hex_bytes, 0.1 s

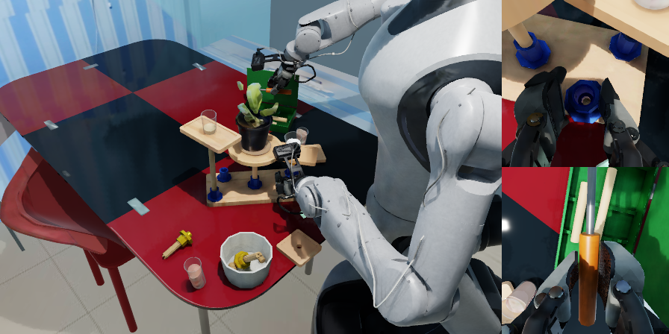R 78 698 1279, -41 89 20, 10 -18 98, 17. L 100 780 896, -28 49 83, 94 -2 33, 28. Camera 851, 0 63 78, 100 0 0

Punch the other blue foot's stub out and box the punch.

79F8929137657BA868FFF8018288287F47F6840FFF
